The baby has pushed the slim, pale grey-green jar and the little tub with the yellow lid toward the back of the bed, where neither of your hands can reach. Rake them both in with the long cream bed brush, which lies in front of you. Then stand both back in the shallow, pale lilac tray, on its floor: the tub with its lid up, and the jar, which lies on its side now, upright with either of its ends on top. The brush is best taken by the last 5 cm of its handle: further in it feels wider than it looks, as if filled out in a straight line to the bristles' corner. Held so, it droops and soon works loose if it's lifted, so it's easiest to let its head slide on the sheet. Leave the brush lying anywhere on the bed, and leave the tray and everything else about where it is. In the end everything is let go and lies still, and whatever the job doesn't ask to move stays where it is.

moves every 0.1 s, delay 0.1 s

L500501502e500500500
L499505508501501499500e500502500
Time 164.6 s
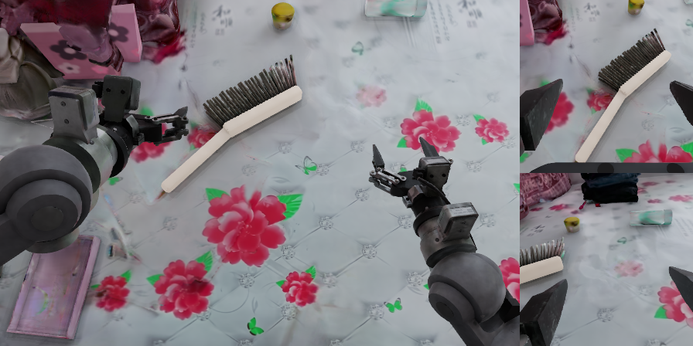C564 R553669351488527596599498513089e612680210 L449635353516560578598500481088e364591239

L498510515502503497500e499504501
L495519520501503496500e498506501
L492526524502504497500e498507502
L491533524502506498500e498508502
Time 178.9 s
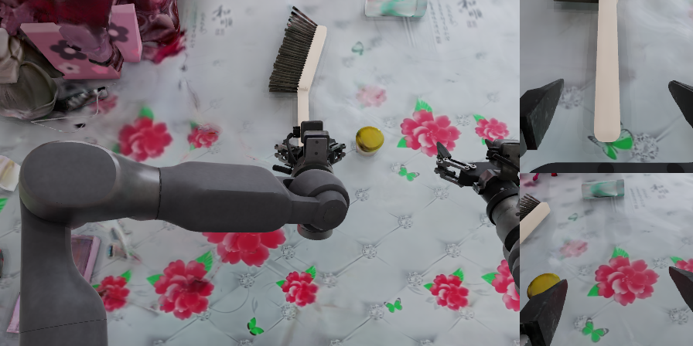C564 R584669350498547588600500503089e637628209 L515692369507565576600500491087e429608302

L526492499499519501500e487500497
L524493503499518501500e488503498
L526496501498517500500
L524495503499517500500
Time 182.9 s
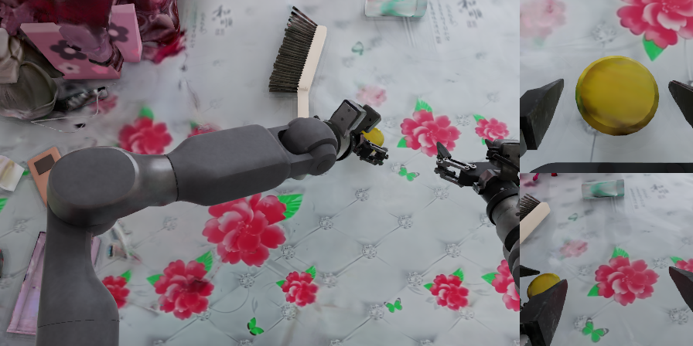C564 R584669350498547588600500503089e637628209 L552704373555570546564500423087e433618304

L501503501
Le499506500
Le499506500
hold
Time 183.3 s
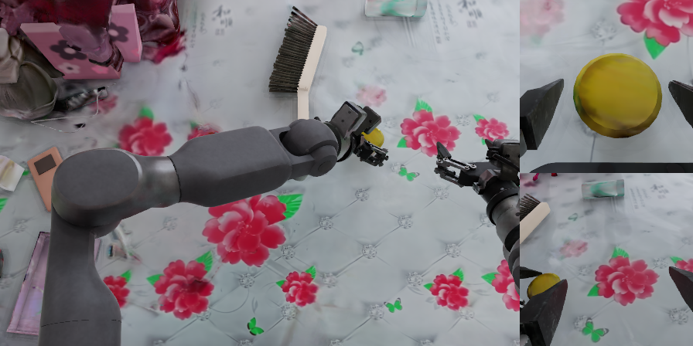C564 R584669350498547588600500503089e637628209 L552705373555570546564500423087e433619304

L499499502
hold
hold
hold
hold
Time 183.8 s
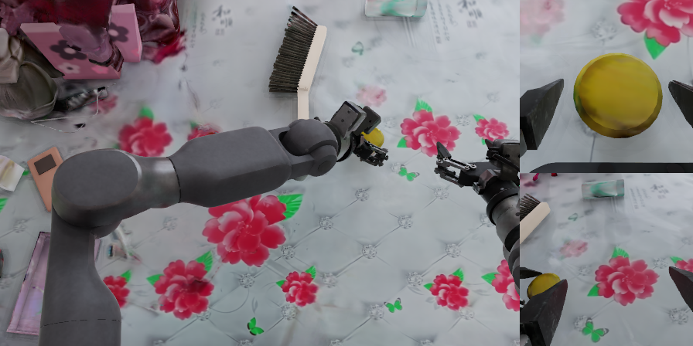C564 R584669350498547588600500503089e637628209 L552705373555569546564500423087e433620304

hold
hold
L500500500500500500460
L500500500500500500460
L500500500500500500460
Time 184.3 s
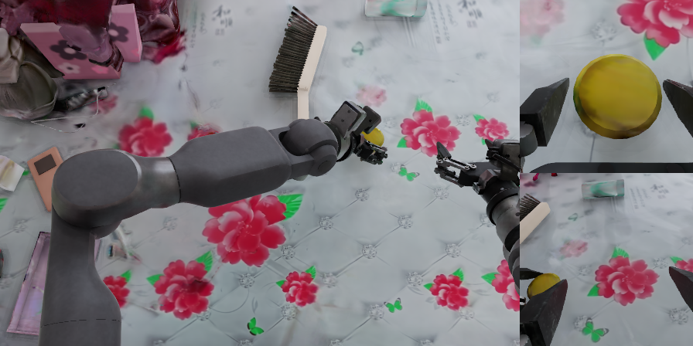C564 R584669350498547588600500503089e637628209 L552705374555569546564499424063e433620304

L500500499500500501460
L500500500500500501460
L500500499500500500460
hold
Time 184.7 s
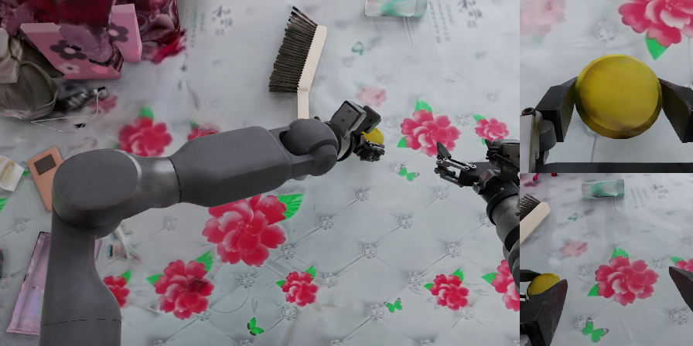C564 R584669350498547588600500503089e637628209 L552705373555570546565500424063e433619303

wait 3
L499494499
L497487499
L495473499
L495462499
L496457498
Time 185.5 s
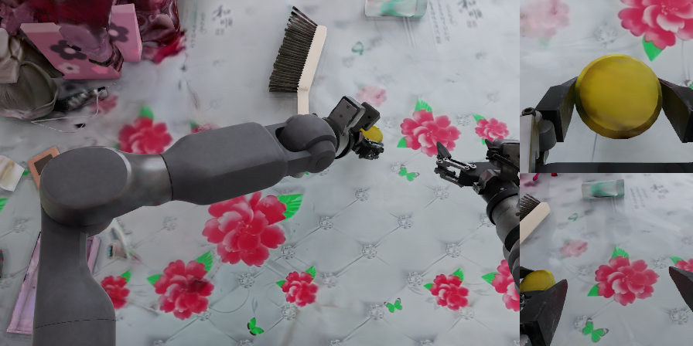C564 R584669350498547588600500503089e637628209 L550697373555570546565499424063e430615303

L495458497
L497475498
L500490500
hold
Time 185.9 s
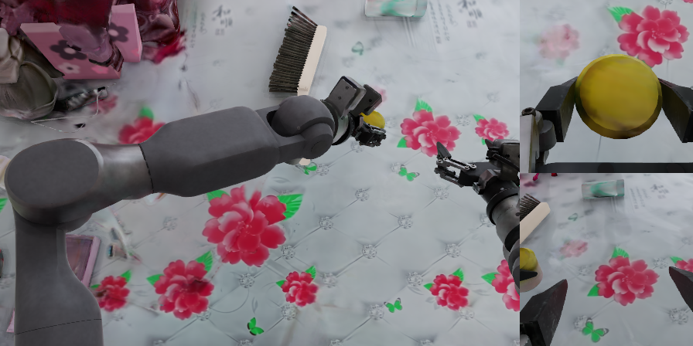C564 R584669350498547588600500503089e637628209 L548686372555569546565500424063e427609302

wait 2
L497500501501499501490e499498500
L486499506502498502490e495491498
L470497511504496503490e488481495
L451494520507492504490e480472490
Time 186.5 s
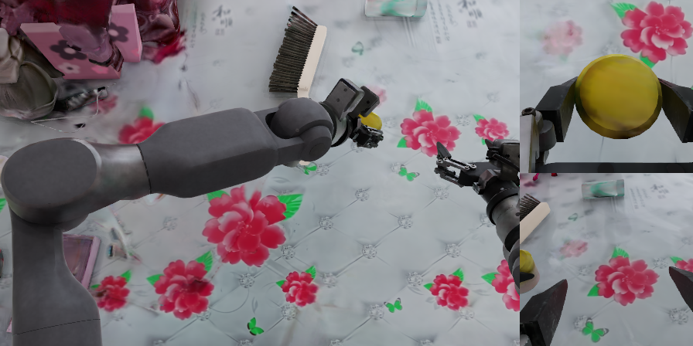C564 R584669350498547588600500503089e637628209 L543686374552569550567503426063e424605300

L435493521508489505490e475465486
L418491520508487505490e471460480
L401488519509484506490e467456474
L386487514508480505490e465455468
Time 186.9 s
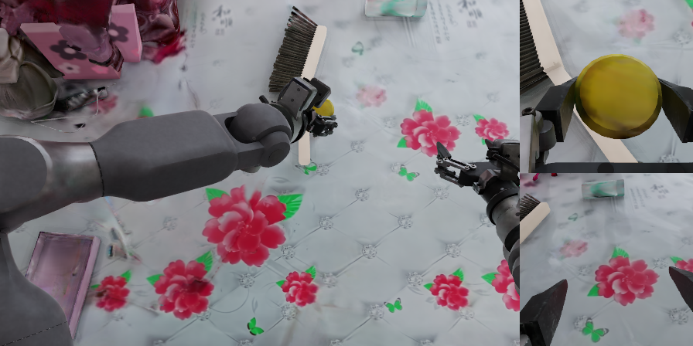C564 R584669350498547588600500503089e637628209 L510682384536565567580516442063e413591293

L375486504507476504490e464456462
L364485493506473503490e462459455
L362486478505471500490e462464450
L363490462504468498490e463470446
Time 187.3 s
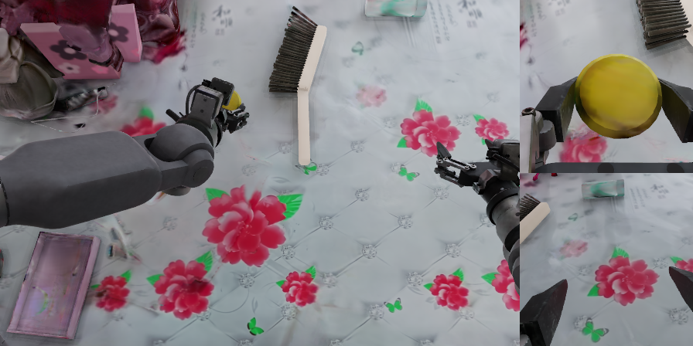C564 R584669350498547588600500503089e637628209 L455676383505559581595521479063e398576276

L370495445503467496490e465476445
L384502431501467494490e467483444
L399509420500467492490e469490446
L419516414499469491490e472497449
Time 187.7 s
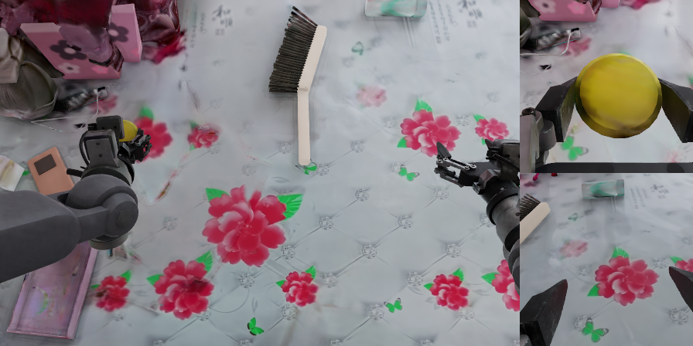C564 R584669350498547588600500503089e637628209 L405676357469557576595513529063e384568255

L440521412498472490490e476502454
L458523417497475490490e479505460
L473522425496478491490e483508467
L485519439497483492490e487508474
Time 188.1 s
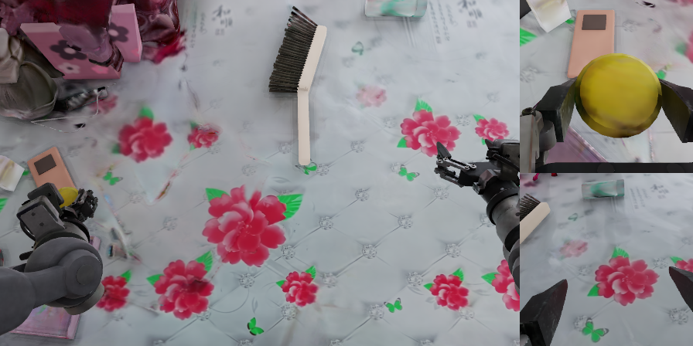C564 R584669350498547588600500503089e637628209 L384685323452566558578503562063e375569239

L494515455498488494490e491507482
L498509473498493497490e494505490
L500503490499497499490e498502496
hold
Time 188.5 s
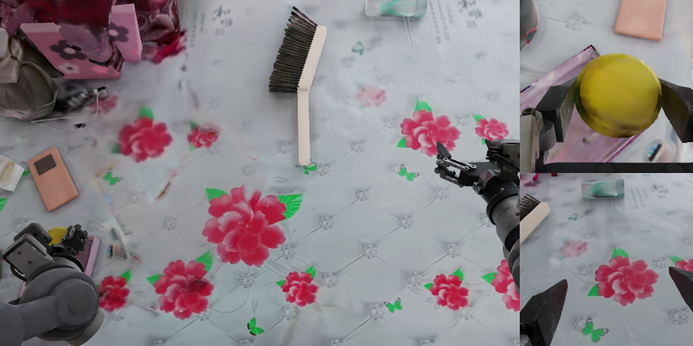C564 R584669350498547588600500503089e637628209 L383690310449570550570501571063e372571233

hold
hold
hold
R488504503499501500477 L499502500
R476508507498501500477 L497505498
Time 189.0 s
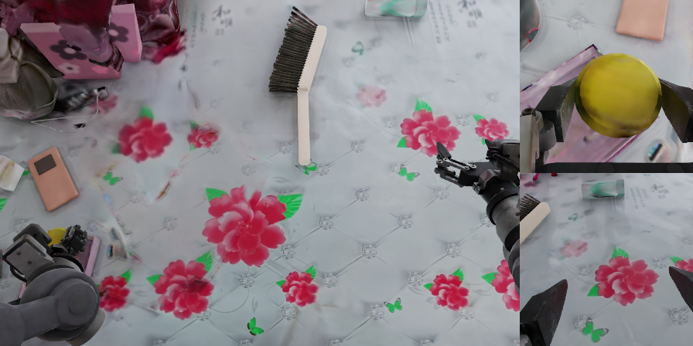C564 R581669351498546589600504501083e635620214 L383690310449570550570500571063e371573232

R473513505496499496483 L496508497e490514493
R470517504496498496495 L494511495e487518491
R468515505496499498500 L495512494
R468513506496499499500 L494510496
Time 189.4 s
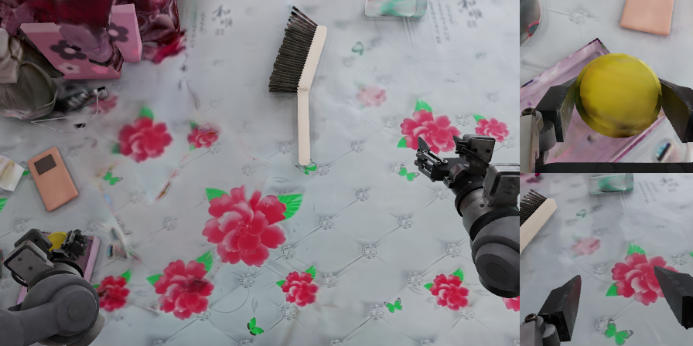C564 R571674354500550586600501500066e630592235 L381693309449570550570500571063e368578231

R468511508 L495511497e490516494
R469511508498500500500 L496511497e488521491
R468512507497500500500 L498511497
R468510508497499499500 L498509499
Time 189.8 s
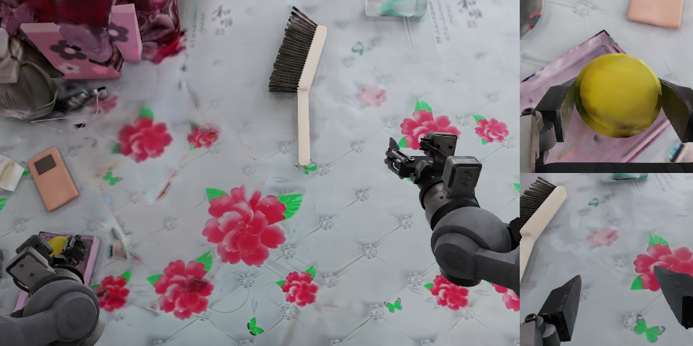C564 R558678357500553585600501500066e621586252 L380697308449570550570500571063e365584230

R469510508 L498509500e491519494
R469509508498500500500 L499509501e489523492
R469511507497500500500 L500509500
R468509509498500500500 L500508501
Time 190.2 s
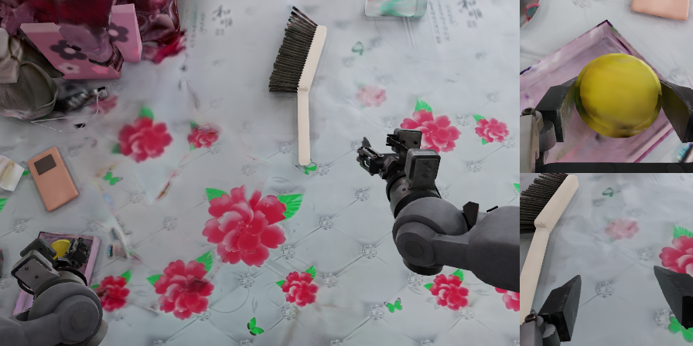C564 R546682360500556583600500500066e612585265 L380701307449570550570500571063e362590229

R469510509498500500500 L499505501
R469510508498500500500 L499502500e495512491
R470509508498500500500 L499502499e495512489
R469509508497500500500 L499502499
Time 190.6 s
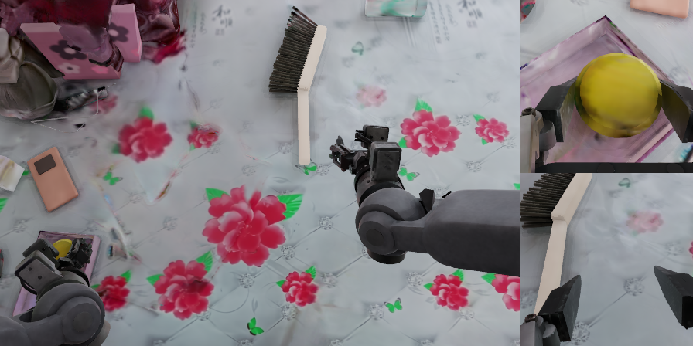C564 R534686363500559581600500499066e601586276 L380702308449569551570500571063e361593228

R469509509 L499502499
R469509509498500500500 L499502499
R472510507 L499502499
R476507507498500500500 L499502499e497507493
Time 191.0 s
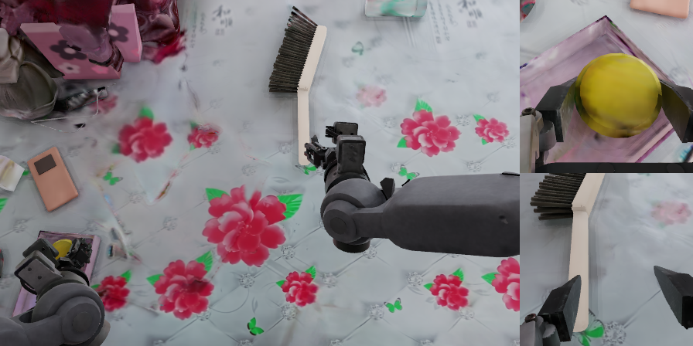C564 R523689367501562579600500499066e592588284 L380702308449569551570500571063e360595227

R481506505 L499501499e497508492
R490502503 L499501499
R492503502 L500502499
R492504503499500499500 L500501499
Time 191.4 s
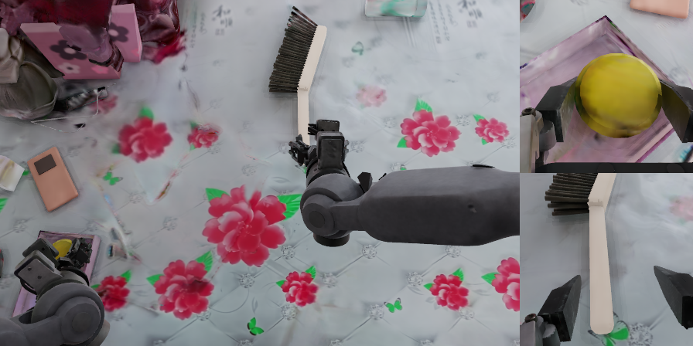C564 R517691368501563578600500499066e586590288 L380702308449569551570500571063e360596226

R490503502 L500501499
R492502502 L500501498
R493503502499501500500 L500501498
R494503502 L500501499
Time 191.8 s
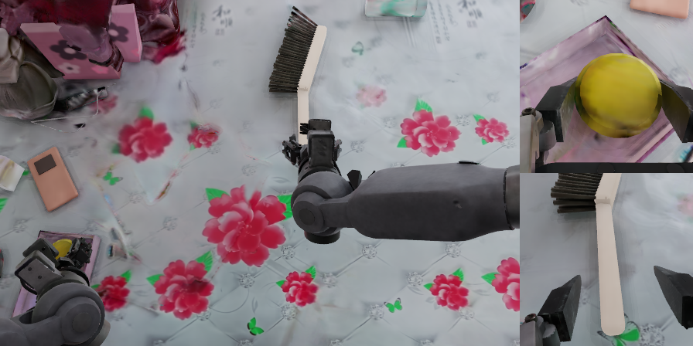C564 R514692369501564577600500498066e583591290 L380702308449569551570500571063e360596226

R493502502 L500501499
R495502501 L500501499
R498501500 L500501499
L500501499e498505494
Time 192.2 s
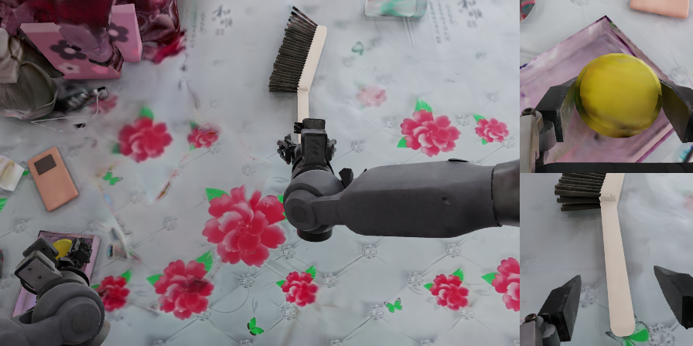C564 R512693369501564577600500498066e581592291 L380702308449569551570500571063e360596226

L500501499e498505494
L500501499
hold
hold
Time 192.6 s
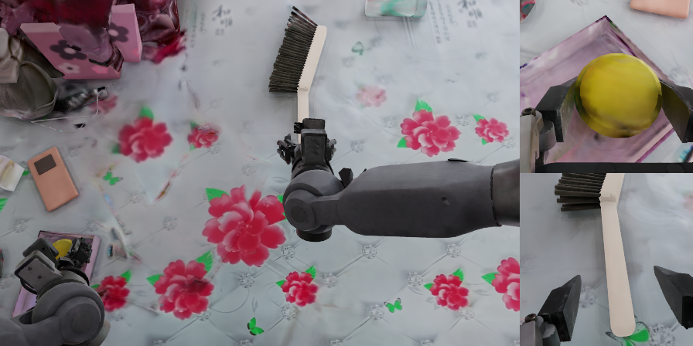C564 R512693369502564577600500498066e581592291 L380702308449569551570500571063e359597225

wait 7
R500509503 L500501499500500500525
R500519505 L500501499500500500525
R500530506 L500493499500500500522
R501534506 L500485502501501500509
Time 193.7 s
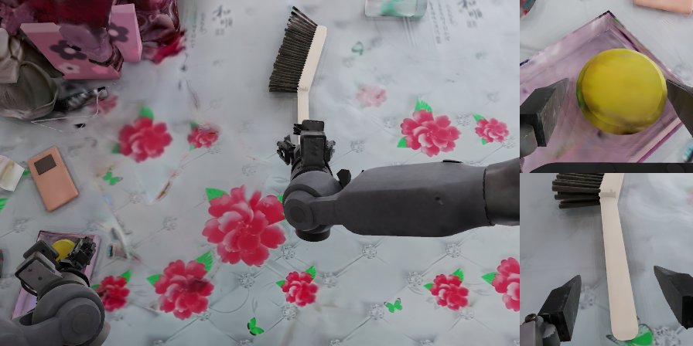C564 R512699371501564577600500498066e580595292 L379703307449570549570501572086e360596225

R501524503 L501486504
R501517501 L502483502
R500513502 L503480502
R501515500 L504478505
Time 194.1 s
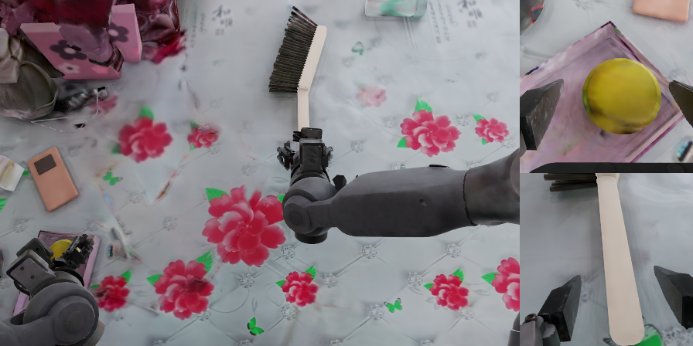C564 R512707372502564577600500498066e578601294 L380696307449570550570500571087e361590223

R500509500e502511501 L503487503
R500504500e504508500 L503489503
L503489502
L504488503
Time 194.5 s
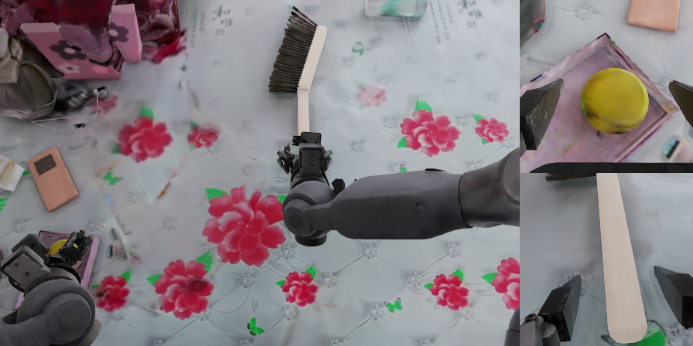C564 R512709372502564577600500498066e578604295 L381693307449570550570500571087e362587222

L504489504
L504489503
L504489503
L504489503
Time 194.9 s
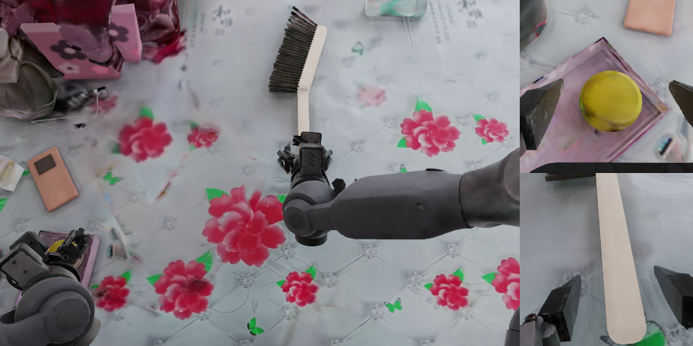C564 R512709372502564577600500498066e578604295 L382690307449570550570500571087e363585221

L503492503e504490503
L501495503e504491503
Re503504500 L501497503
Re503504500 L501498502
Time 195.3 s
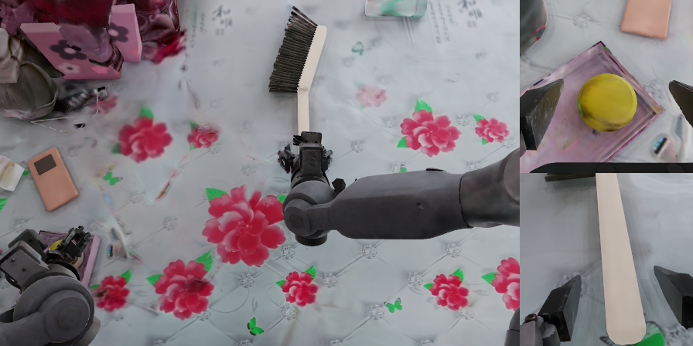C564 R512709372502564577600499498066e579604295 L382688308449570550570500571087e364583222

L501497502
L500497502
L500498502
hold
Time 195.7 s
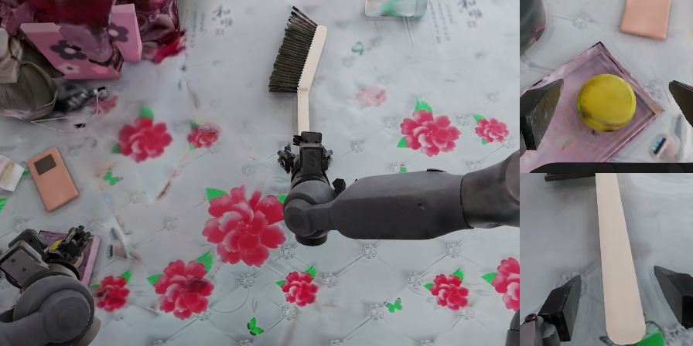C564 R512709372502564577600500498066e579605295 L382688308449570551571500571087e364583222

hold
R499500500500501500460
R500500500500501500460
R499500500500500500460
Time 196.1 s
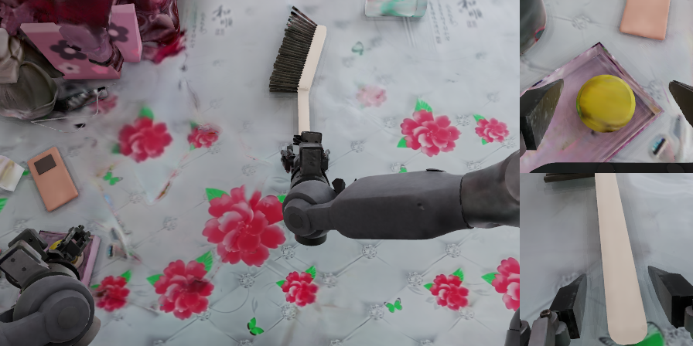C564 R512709372502564577600500497049e579605295 L382688308449570551571500571087e364583222

R500500500500500500460
R500500500500500500460
R500500500500500500460
hold
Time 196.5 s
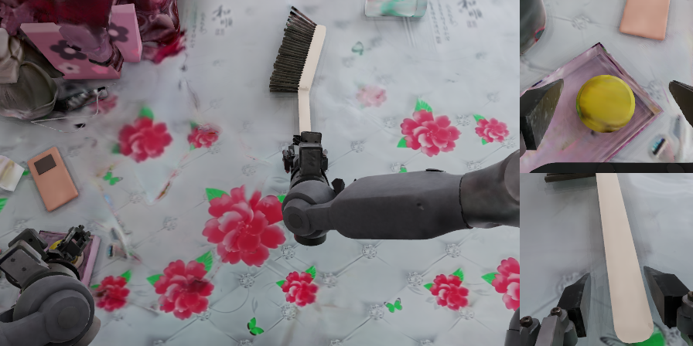C564 R512709372502564577600500497049e579605295 L382688308449570551571500571087e364583222

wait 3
R510499494500505500490
R520499488500509500490
R528499486499513500490
R533500486499516500490
R524499490500512500490
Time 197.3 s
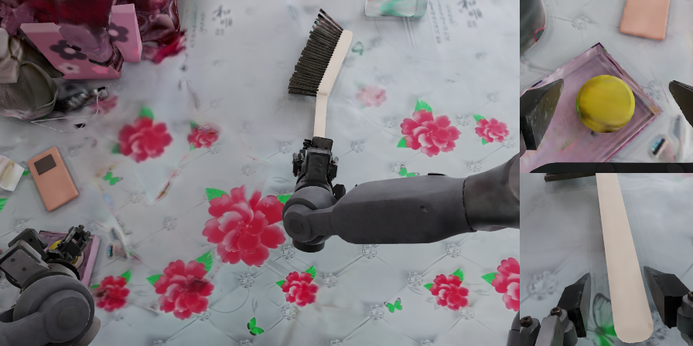C564 R523709367516564575598500479049e580605294 L382688308449570551571500571087e364583222

R524500495500511501490
R532500498500514501490e508507498
R528500499500512500490e507507498 Le503495503
R526500505500511500490 Le503494503
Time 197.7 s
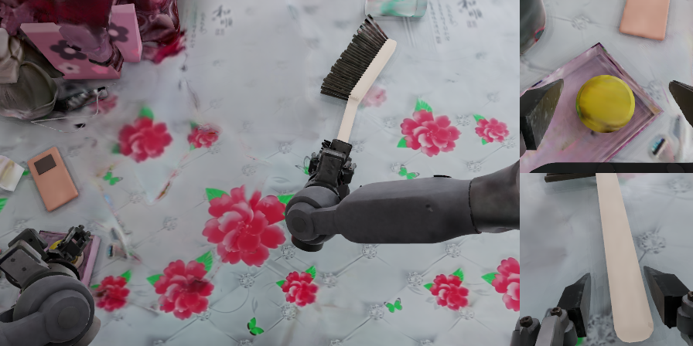C564 R534709366528564571593500463049e582606294 L383687309449569551571499571087e364583222

R530500509500511500490
R538500512500513500490
R537501514500511500490
R535500517500509500490
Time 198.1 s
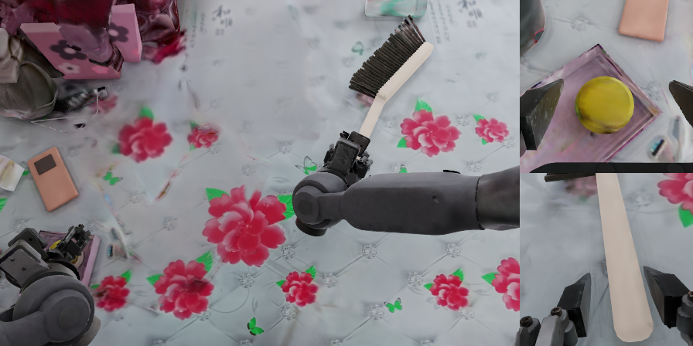C564 R546709370538564566586500450049e585607293 L382688308449569551571500571087e365582222

R535500518500508500490
R524500512500505500490
R523500512500504500490
R527500516500503500490
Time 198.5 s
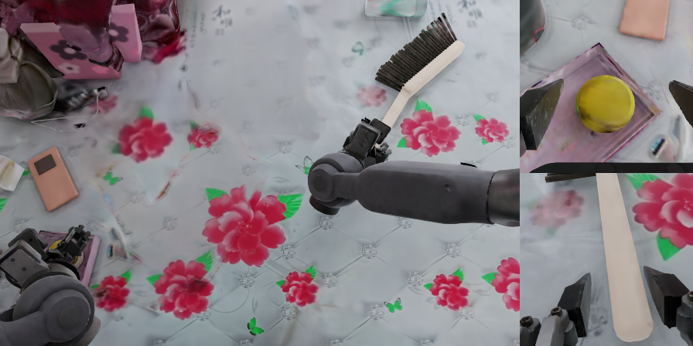C564 R556709375543565563583500444049e589609291 L382688308449570551571500571087e365582222

R535500520501505500490
R525500513501504500490
R523500513500503500490
R526501517
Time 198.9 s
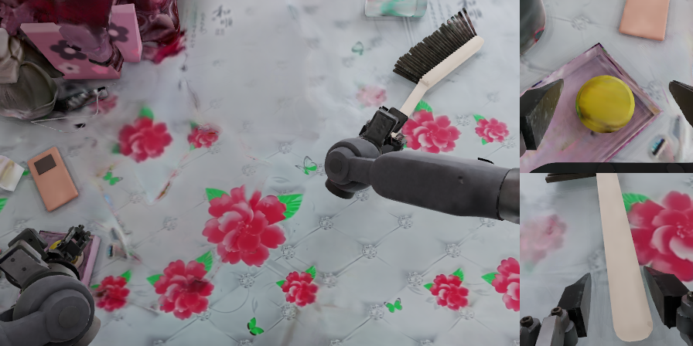C564 R566709382545565562580500441049e592610290 L382688308449569551571500571087e365582222

R534500521500503500490
R524500513500503499490
R523500514
R526500518500501500490
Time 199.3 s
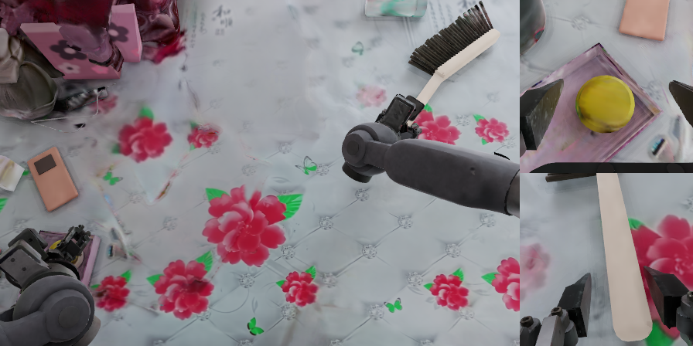C564 R576709389547565560579500439049e594611289 L382688308449569551571500571087e365582222

R534499522
R524499514
R522499514
R525500519
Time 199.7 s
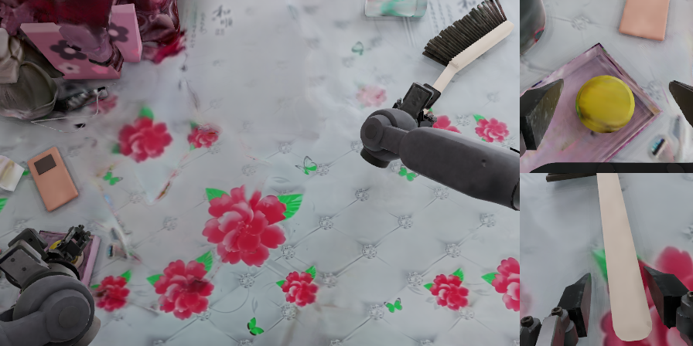C564 R585709395547565560579500439048e595612288 L382688308449569551571500571087e365582222

R532499523
R524499515
R522499515
R524500521500499500490
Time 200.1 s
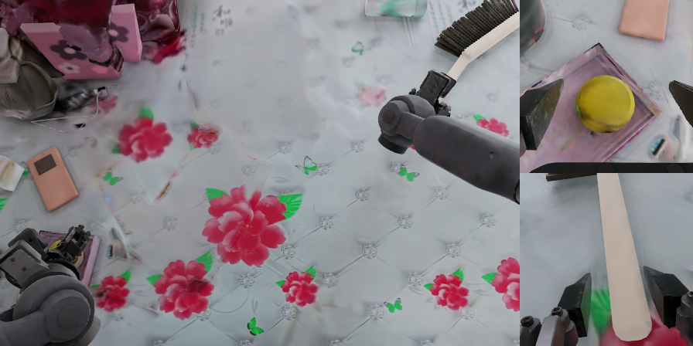C564 R595709403547565560579500438048e595614288 L382688308449569551571500571087e365582222

R530499524501499500490e501511500
R522499516e502509499
R520499516500498500490
R522499523500495500490
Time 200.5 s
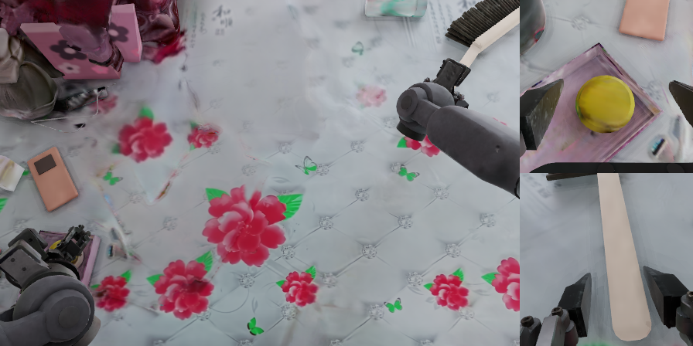C564 R603709411545565562581500441048e595617288 L382688308449569551571500571087e365582222

R529498526501496500490
R522499516
R518499519500495499490
R516500528500488499490
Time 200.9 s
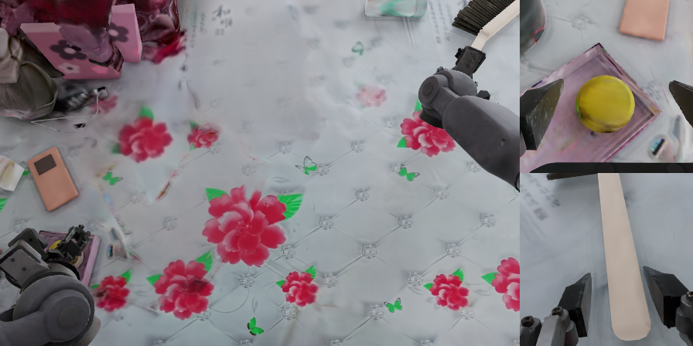C564 R611709420539565565585501448048e593620289 L382688308449569551571500571087e365582222

R520498525501490499490
R516499519500489499490
R506499518500484499490
R502499513500486499490
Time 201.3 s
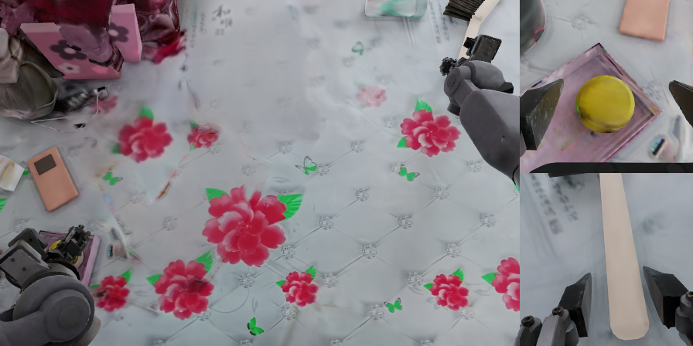C564 R614709429524565572595501467048e591624291 L382688308449569551571500571087e365582222

R502499506500489499490
R497499504500489500490
R496500502500490500490
R498500499500491499490
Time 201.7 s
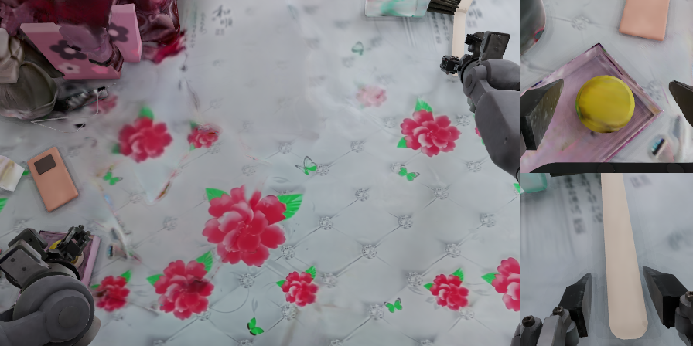C564 R612709432512565575599501483047e591625291 L382688308449569551571500571087e365582222

R497500498500490499490
R494499496500488500490
R493499495501487500490
R493498492501485499490 L505498505
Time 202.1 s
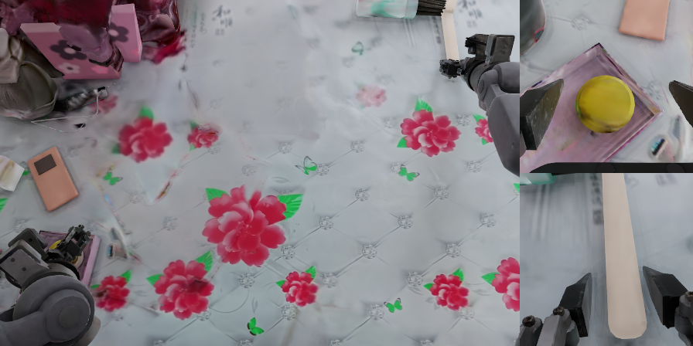C564 R609709430499564577600501501047e593625289 L382688308449569551571500571087e365582224

R491499489500484499490 L510496510
R490499487500485500490 L516495516e502502524
R490499486500485500490 L519494520e508494533
R490499484500485500490 L520493524
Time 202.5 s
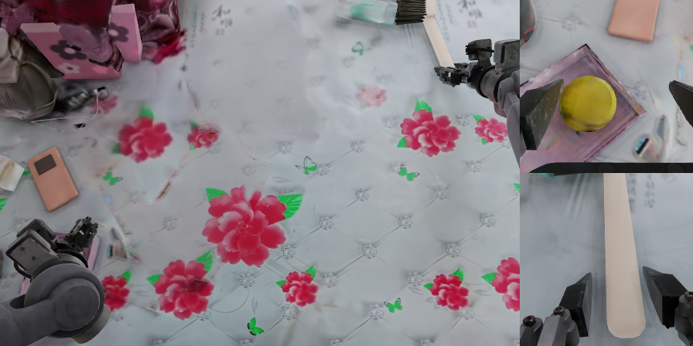C564 R603709425481564574597501525047e596624288 L388685314449570551570500571087e366582231

R490498485500486500490 L520494524
R489498484500487499490 L520496524501502501500
R488498484501487499490 L519497525502503501500e518488535
R485499483500487500490 L519500524501503501500e518491533
